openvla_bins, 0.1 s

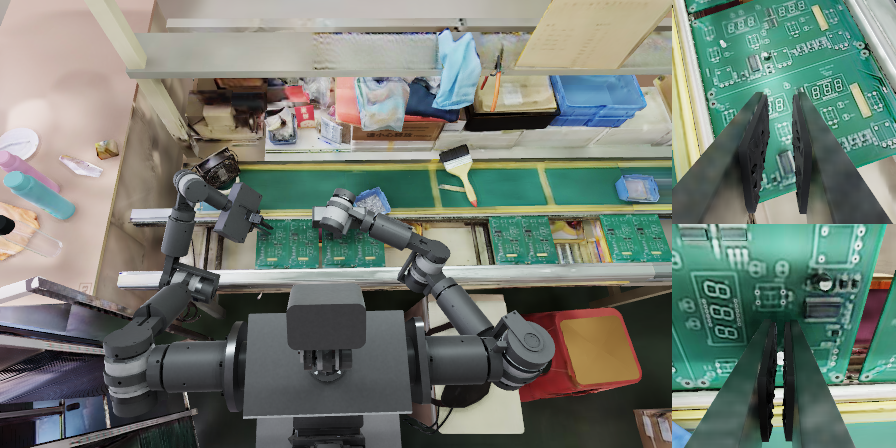R -1 14 1262, -8 28 96, -100 -1 -8, 3. L -215 18 1203, 58 43 69, -30 90 -32, 11. Camera 1302, 2 -37 -93

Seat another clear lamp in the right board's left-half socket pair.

128 128 128 128 128 128 0 128 128 128 128 128 128 30
